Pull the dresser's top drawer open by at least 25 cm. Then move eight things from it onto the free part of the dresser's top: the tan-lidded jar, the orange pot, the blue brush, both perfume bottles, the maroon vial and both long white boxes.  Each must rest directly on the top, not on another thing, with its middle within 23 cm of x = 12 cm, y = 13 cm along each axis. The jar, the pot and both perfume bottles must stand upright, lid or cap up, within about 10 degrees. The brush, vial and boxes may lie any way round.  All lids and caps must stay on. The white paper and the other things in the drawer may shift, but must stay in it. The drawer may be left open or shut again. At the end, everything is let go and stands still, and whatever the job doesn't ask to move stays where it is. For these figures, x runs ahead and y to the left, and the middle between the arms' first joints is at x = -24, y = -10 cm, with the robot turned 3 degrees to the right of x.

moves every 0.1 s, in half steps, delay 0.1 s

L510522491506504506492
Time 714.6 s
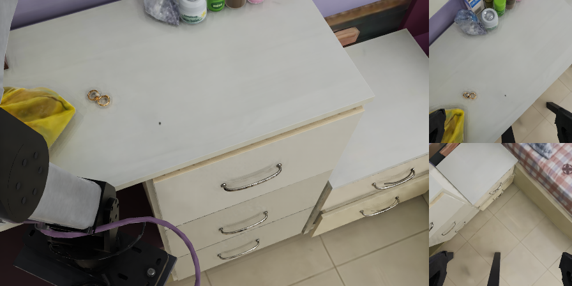C562 R605602317518588545592502461090 L476605367519590540592498462090

L519542481511508511492
L528562470517512515487
L529558474527510517491
L527556483533508518495
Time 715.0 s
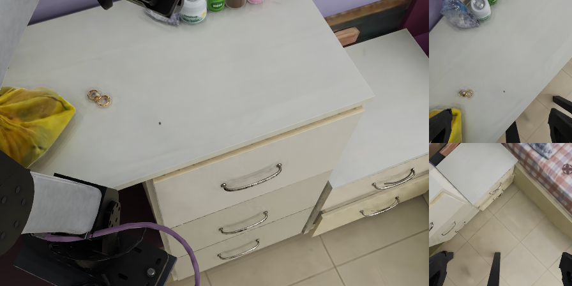C562 R605602317518588545592502461090 L481616361516591539588505453074

L516532499529502513500
L516532503529502513491
L518536503531502512491
L527556489531506514495
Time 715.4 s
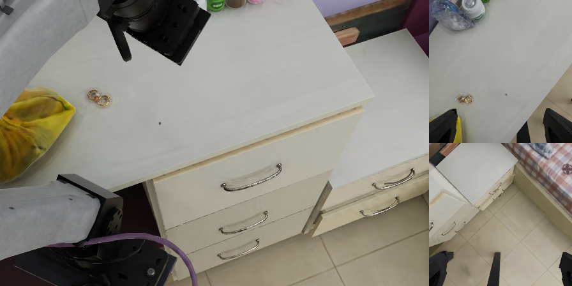C562 R605602317518588545592502461090 L485625357511587548584518448066

L518536495525502511500
L518532501528498509491
L522534501531498510491
L527554487531504514495
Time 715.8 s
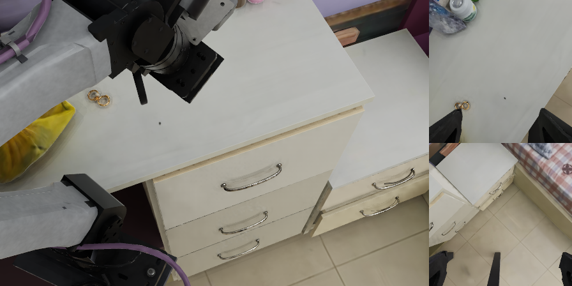C562 R605602317518588545592502461090 L490635353508583555577529444058

L518536493526500509500
L516532497528496507491
L520534497530498506491
L527550487533502510495
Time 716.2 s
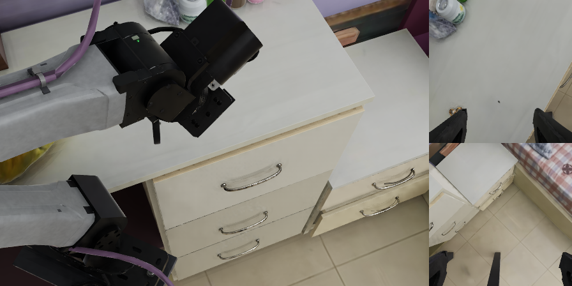C562 R605602317518588545592502461090 L494644348506579562570541442049

L518540493526498509500
L520538497526498507491
L524538495530498506491
L529554484531504510495
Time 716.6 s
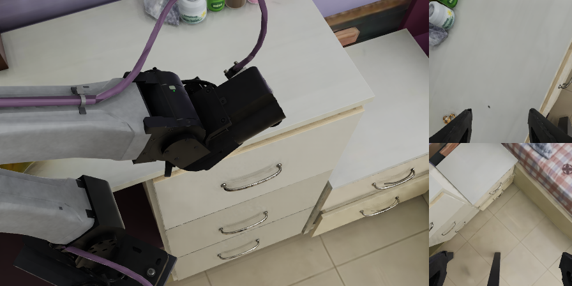C562 R605602317518588545592502461090 L498654344503573568562552441041

L521540489526500507500
L522536493528498503494
L528536493530500500494
L529554482530504508500
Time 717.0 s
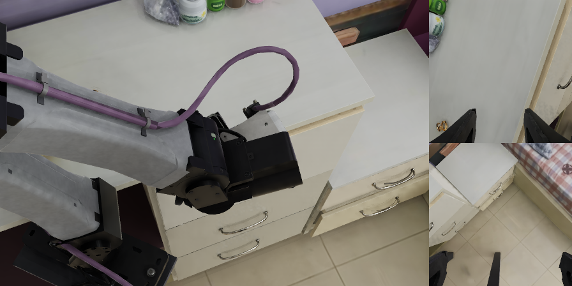C562 R605602317518588545592502461090 L503664340502567574553563443036

L519540489526502505500
L523536489526502501500
L529538486528504501500
L533554478530508506500
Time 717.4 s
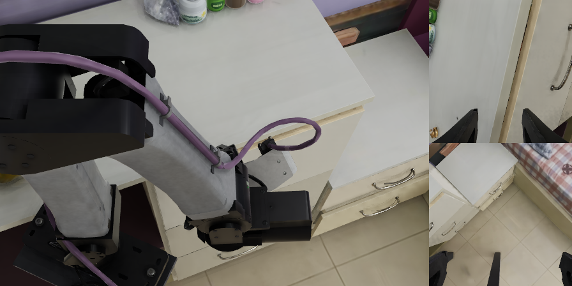C562 R605602317518588545592502461090 L506674336501560580544572446036

L529536486524506503500
L532534490526506499500
L532538490528508501500
L531558484531510510500
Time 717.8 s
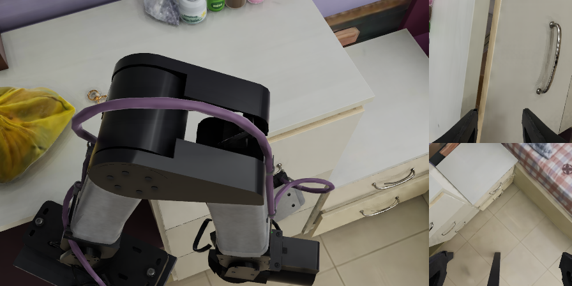C562 R605602317518588545592502461090 L511684332502552585537579451036

L521540489524508509500
L516540497524508507500
L510544505526512509500
L508560506529514517500
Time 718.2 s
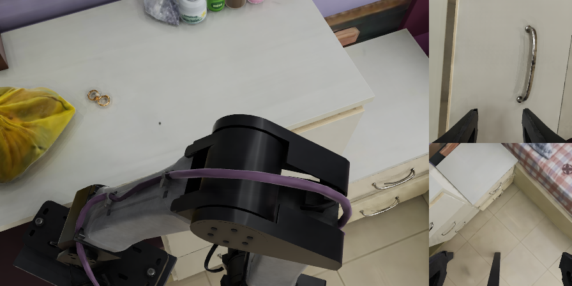C562 R605602317518588545592502461090 L515694330504545589529585456036

L504544506525512515500
L507530512523512511500
L503520518523512511500
L495522520523512513500
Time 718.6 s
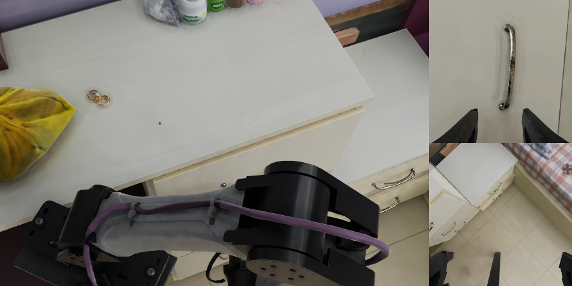C562 R605602317518588545592502461090 L516703330506538592523589461036

L493520520521510515500
L495514518519508511500
L495508518517506509500
L493506516515506509500
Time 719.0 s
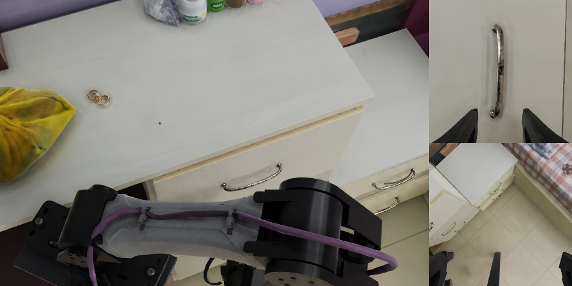C562 R605602317518588545592502461090 L517708331509534594518592465036

L493504516515506511500
L489506517515504513500
L487506517515504513500
L489500513513504509500
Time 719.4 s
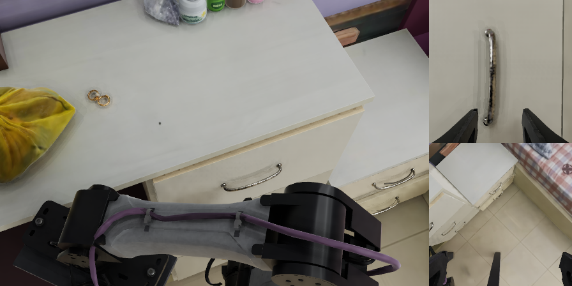C562 R605602317518588545592502461090 L517711332510532594516593466036

L489494513512502507500
L489490511510502507500
L485490511511500509500
L483490511511500509500
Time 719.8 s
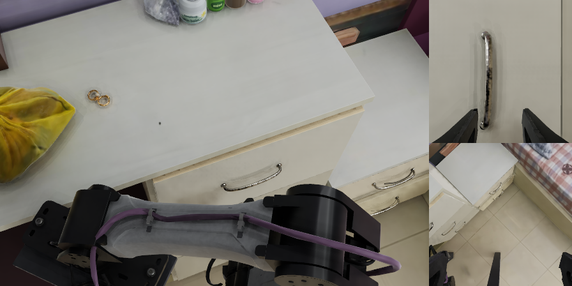C562 R605602317518588545592502461090 L518711332511532594516593467036

L481490511511500509500
L482492509509500510500
L486494507506500508500
L490496503504500506500
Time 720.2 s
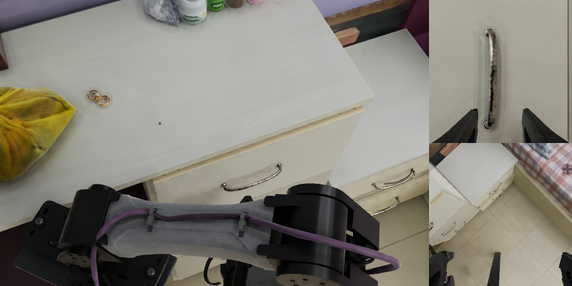C562 R605602317518588545592502461090 L516710334511528595514595470036

L494498500
hold
hold
hold
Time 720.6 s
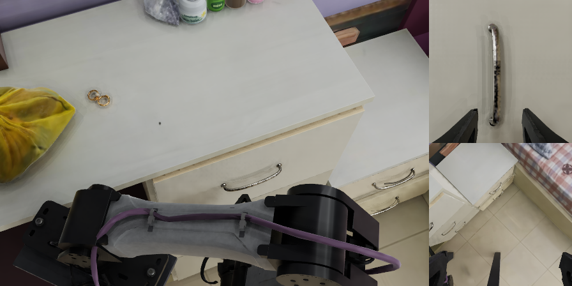C562 R605602317518588545592502461090 L515710334510527596511595472036

L504502498
L504502498
L504502498
hold
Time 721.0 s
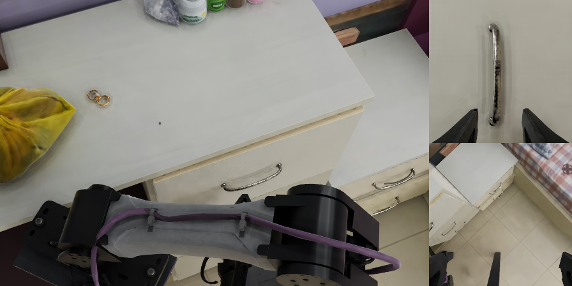C562 R605602317518588545592502461090 L515710334510527596512595472036

hold
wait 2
L497502518
L494504534
L496506546
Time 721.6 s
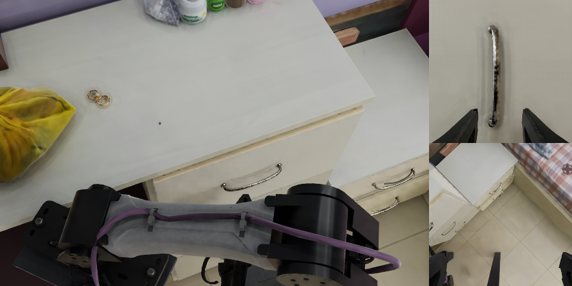C562 R605602317518588545592502461090 L514710335509528596512595471036

L509510550
L528506537500504494500
L537500524499506490500
L537494512499506490493
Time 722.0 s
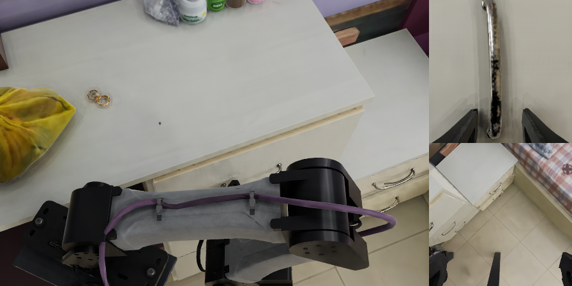C562 R605602317518588545592502461090 L512712343506527596509596472036

L526496505498506492493
L516498501498504496486
L510500501498502496486
L506500502496502496486
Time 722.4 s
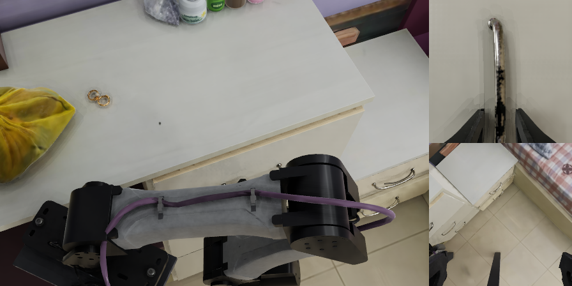C562 R605602317518588545592502461090 L515712343508526596510596473018

L506500502496502496489
L506502500496502496491
L504500500498500498494
L504500500500500496495
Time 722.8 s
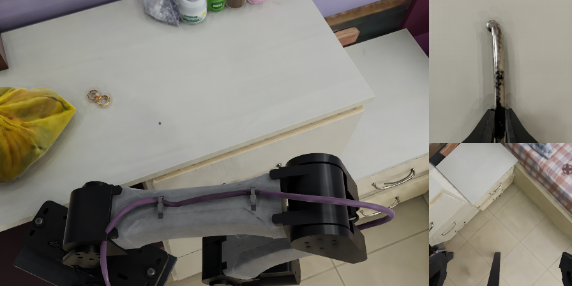C562 R605602317518588545592502461090 L515712343509527596509596472009

L504500500500500496495
L506500494500502494492
L509500487502504494492
L517500473504510494492
L522500459506516492492
L533498434507524490492
L540498418509530487492
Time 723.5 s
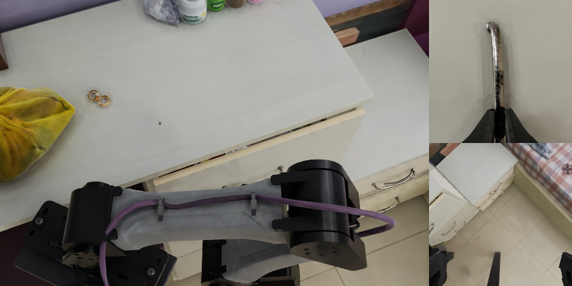C562 R605602317518588545592502461090 L516712340514525596507596473009

L545498407509532487492
L547498405509532487492
L536498426507524490492
L534498426508524492492
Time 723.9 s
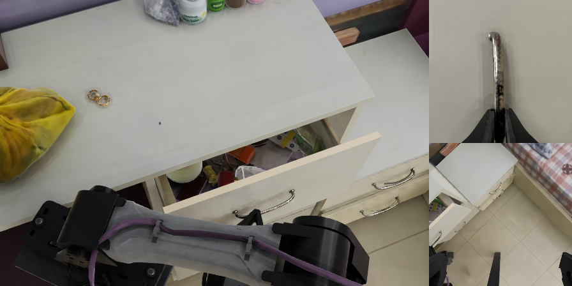C562 R605602317518588545592502461090 L522712327531520593506597477009

L538498422508524492492
L534498430506520492492
L540498418504524492492
L545496409504524492492
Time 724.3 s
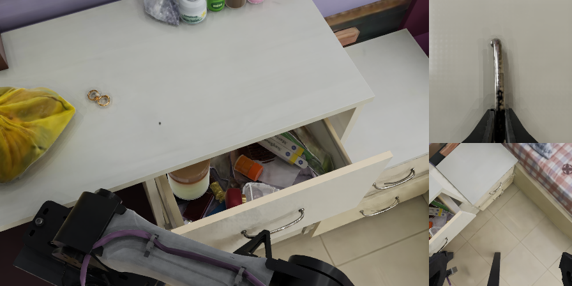C562 R605602317518588545592502461090 L525712318540515590505598481009

L540496420504522494492
L546496413504522494492
L549496407504522494492
L546496417504518494492
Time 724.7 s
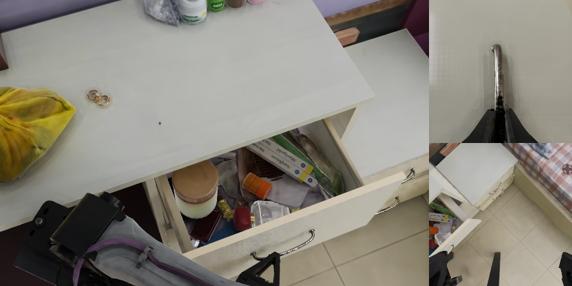C562 R605602317518588545592502461090 L530712308549513586505598483009

L549496407504518494492
L553496401502518494492
L549494411502516494492
L550494413500514494492
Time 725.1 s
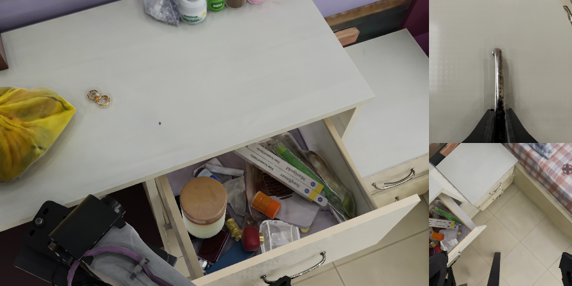C562 R605602317518588545592502461090 L534712297555511583504599484009

L546494423500510494492
L540494432502508494492
L535494444504508496492
L532494454504508496492
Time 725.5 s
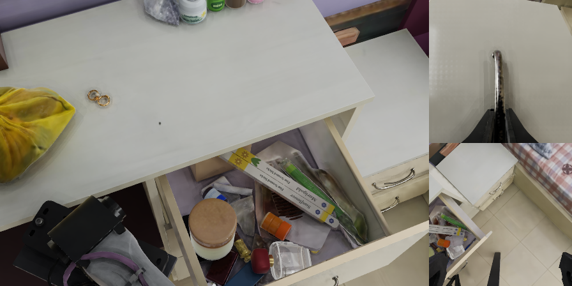C562 R605602317518588545592502461090 L538712287557512581504598483009

L528494462504508496492
L526496467504508494492
L526496467504508494492
L526496469504508494492
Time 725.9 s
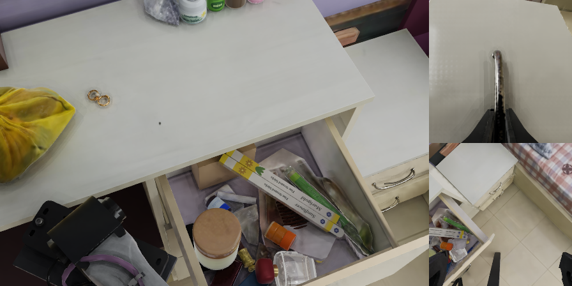C562 R605602317518588545592502461090 L539712284557511581505598483009

L526494471502510494492
L525496473504510494492
L523496477504510494492
L525496475502510494492
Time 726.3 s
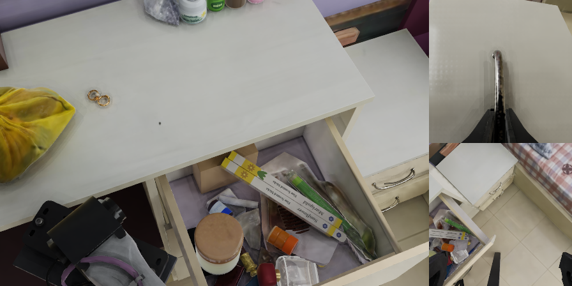C562 R605602317518588545592502461090 L540712282557511581504599484009

L523496477502510494492
L523496479502510494492
L523496479502510494527
L523496479502510494527
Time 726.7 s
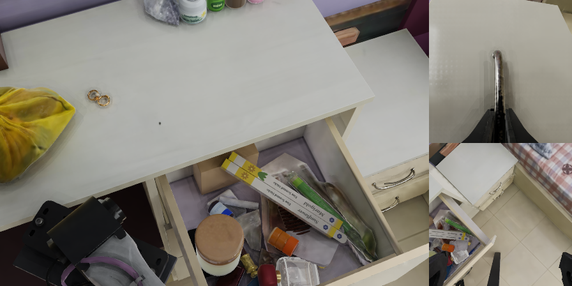C562 R605602317518588545592502461090 L541712282558511581505598483014

L521494479502508496521
L509490489508506504500
L502490496510506505500
L498492500510504507500
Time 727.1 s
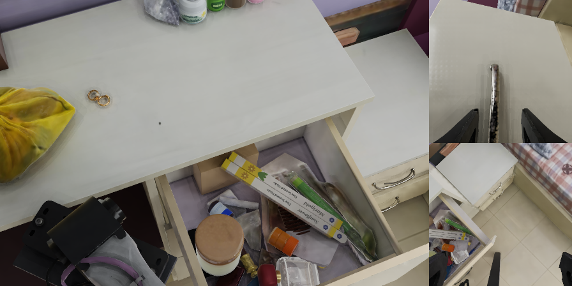C562 R605602317518588545592502461090 L544712279561510579510598480034

L494494502508502508500
L494496502506500506500
L496496502
hold
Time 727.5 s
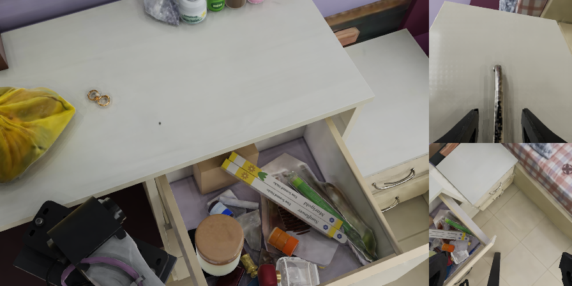C562 R605602317518588545592502461090 L543711280561509579506599485034

hold
hold
hold
hold
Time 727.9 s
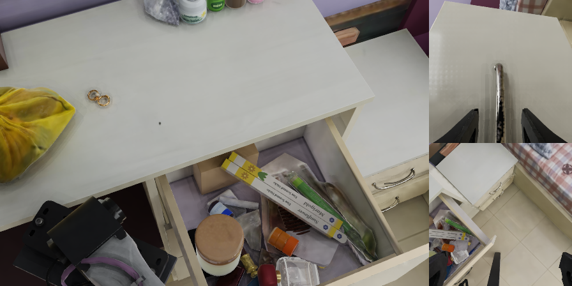C562 R605602317518588545592502461090 L543711280561508579506599485034

L489500485
L476500471
L450502459494498504500
L426502456493494510500
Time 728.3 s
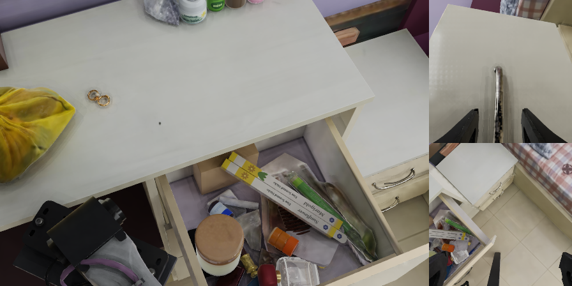C562 R605602317518588545592502461090 L542711275563509577508598483034

L412502459491490515500
L437500475491486511500
L439490477485482513500
L435480473479480517500
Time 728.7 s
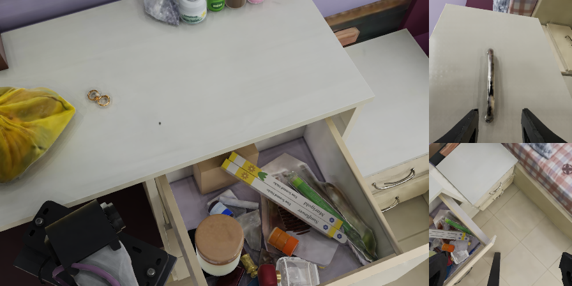C562 R605602317518588545592502461090 L531713269563514577502598481034

L428474462473478519500
L431446448461480522500
L435420449455478526500
L454392464452474531500
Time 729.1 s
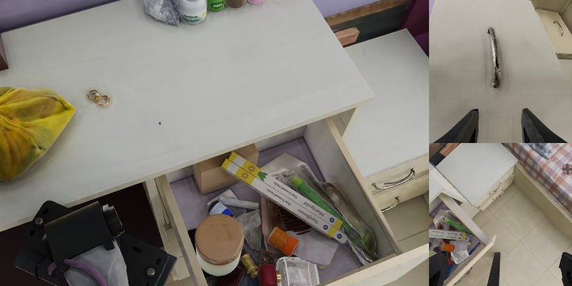C562 R605602317518588545592502461090 L520704264555528578495595470034

L469384474452474535500
L483386479452478535513
L485386491454480538513
L488386507456482538518
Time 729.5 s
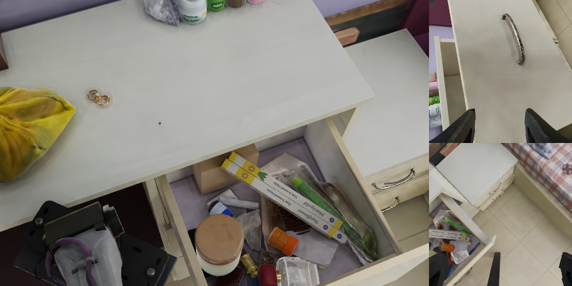C562 R605602317518588545592502461090 L517683261541553574488584447047

L487384519458484540512
L482410547464488540518
L482440567470490538512
L478470573474494535506
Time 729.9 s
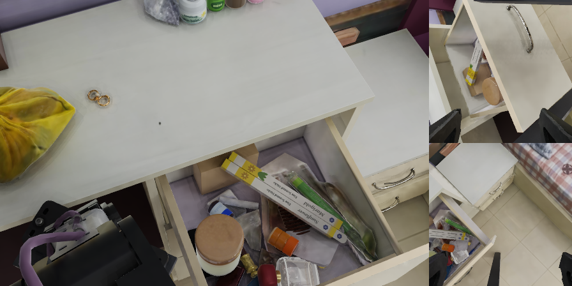C562 R605602317518588545592502461090 L517666267525572565485569429069

L484500571474496531512
L491518563467498526512
L499530560463498522506
L505538556461500518509
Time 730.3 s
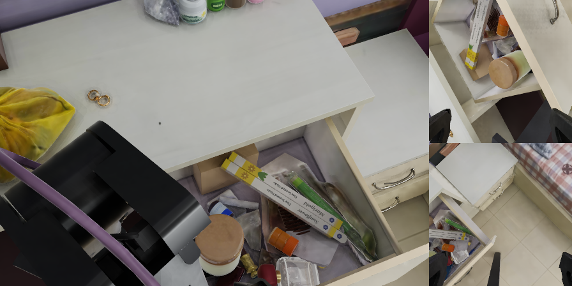C562 R605602317518588545592502461090 L514667283508580560481560423080

L513540549459500516509
L515544547459502512506
L519544547458502510500
L521542549458504508500
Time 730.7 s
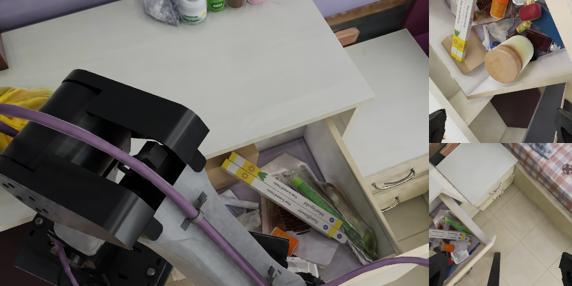C562 R605602317518588545592502461090 L512673297493587549481547414089

L525540549458504508500
L527540549458504506500
L527542551458506506500
L523548553460506508500
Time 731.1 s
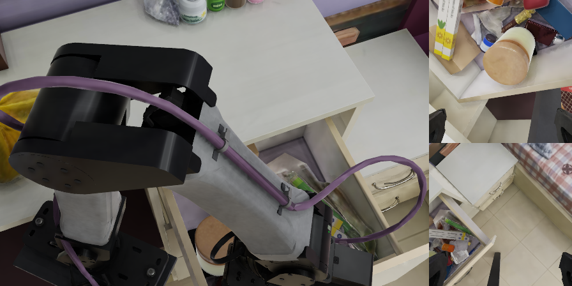C562 R605602317518588545592502461090 L512678309483593533485531406089

L519558553462506508500
L525560549462506506500
L534554544466506500500
L540540528474508495500
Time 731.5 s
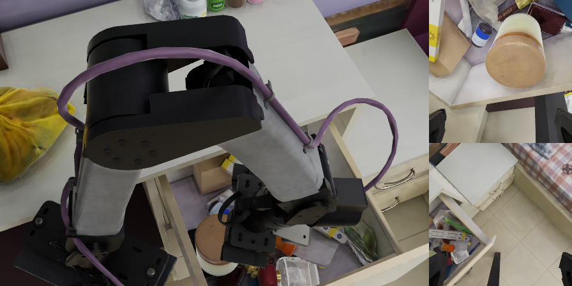C562 R605602317518588545592502461090 L509687319469594517488514402089

L538536500478510491500
L533534478481508491500
L528534470483506491500
L528532470485504491500
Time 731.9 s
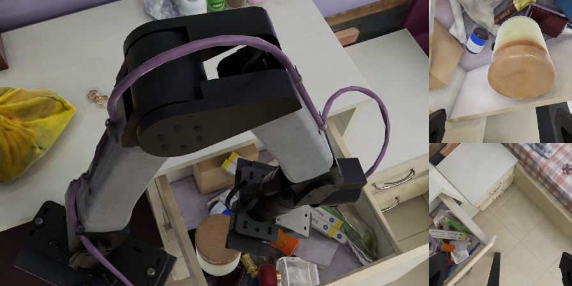C562 R605602317518588545592502461090 L509692320466593511487507401089

L531526474487502489500
L531522476489502489500
L531520478491500488500
L531520478491500488500
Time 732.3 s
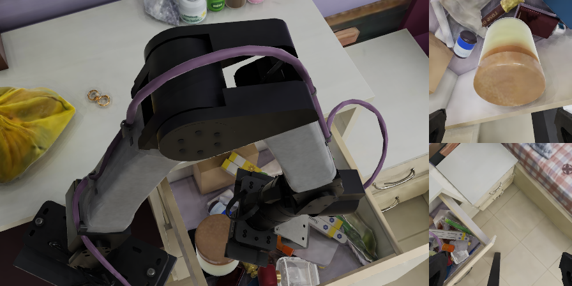C562 R605602317518588545592502461090 L509695317465593508486504401089

L529522480491498488500
L527520483491498488500
L527514485491500488500
L529510488493500488500
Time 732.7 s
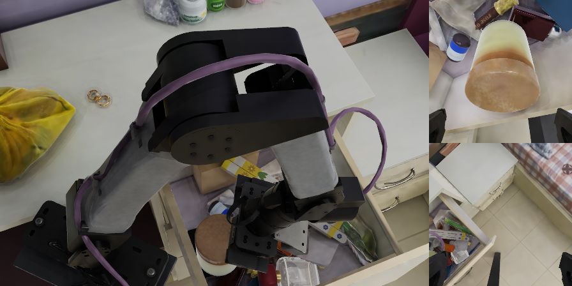C562 R605602317518588545592502461090 L509698316464593507487502401089

L529506488493500488500
L528506491493500488500
L526506491493500488500
L524506491493502488500
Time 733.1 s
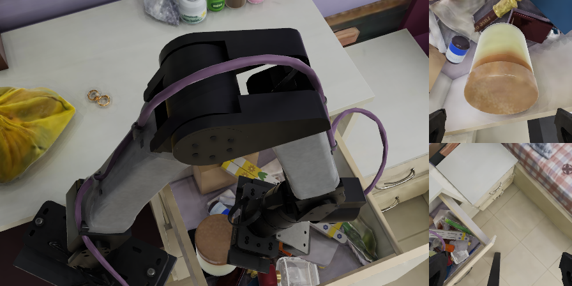C562 R605602317518588545592502461090 L510698315465594506487502401089

L522506493495502490500
L516504493496502492500
L510502495
L506500500
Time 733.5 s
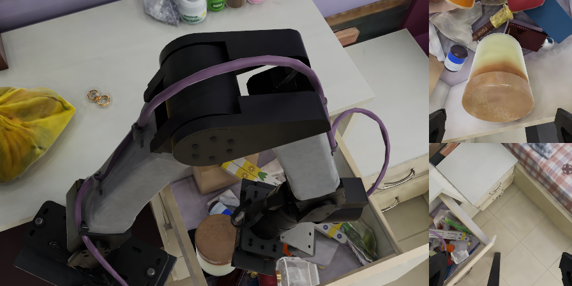C562 R605602317518588545592502461090 L513699314469595504488500401089

hold
hold
hold
L498512502
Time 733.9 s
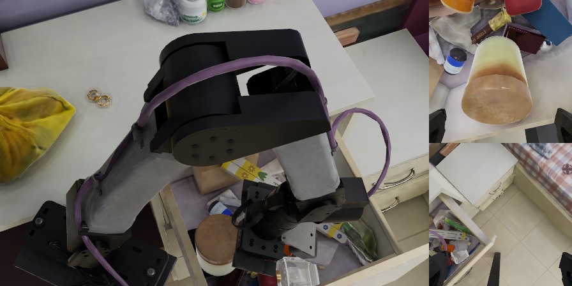C562 R605602317518588545592502461090 L513699314470595504487499401089

L496528504
L494544504502500504500
L490556505
L492558506
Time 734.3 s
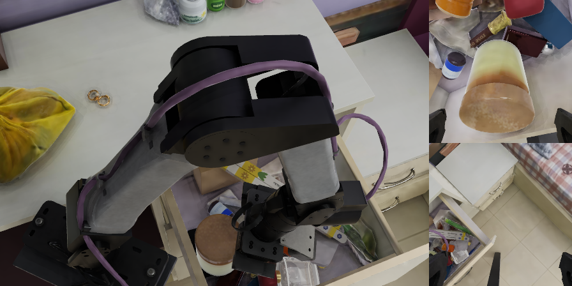C562 R605602317518588545592502461090 L512704314468595503486499401089

L498558508
L497556510
L493556512
L477546513
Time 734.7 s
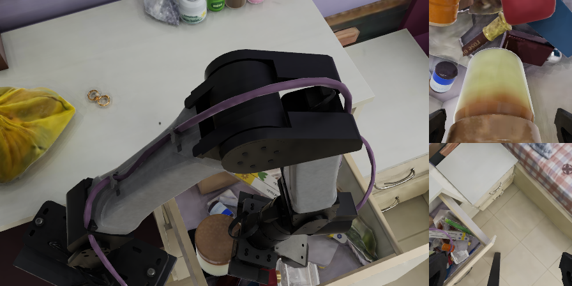C562 R605602317518588545592502461090 L511713314468595503486498401089

L461538514
L453526513
L455520512
L467514512
